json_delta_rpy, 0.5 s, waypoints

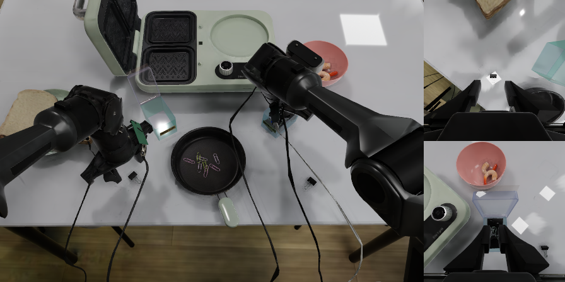R 431 -155 81, 31 -35 -88, -75 -67 1, 13. L 290 184 56, -1 1 -100, 75 -66 -1, 44. Camera 17 10 680, 47 0 -88, -1 -100 0

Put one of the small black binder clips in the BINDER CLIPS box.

{"right": {"position": {"x": -1.7, "y": -1.6, "z": -6.5}, "rotation": {"roll": -0.8, "pitch": 0.7, "yaw": 0.5}, "grip": 0.33}, "left": {"position": {"x": 0.0, "y": 0.1, "z": 0.1}, "grip": 0.54}}
